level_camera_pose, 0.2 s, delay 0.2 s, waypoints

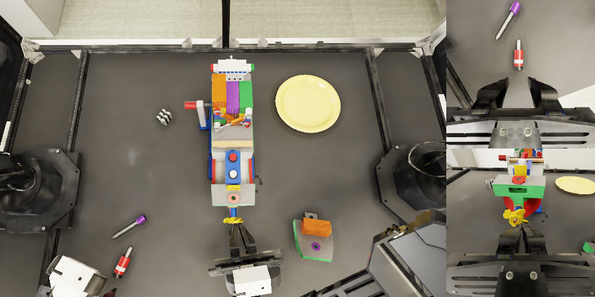R 29 622 32, -14 29 95, 99 0 15, 0. L -252 623 -98, 13 94 31, 92 0 -38, 37. Camera 684, -1 95 32, 100 1 0
R507656258486529595599500515000 L437656226513594531592500462037

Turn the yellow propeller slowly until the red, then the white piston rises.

R510654258485530594599499516000 L437656225513594532593500462036
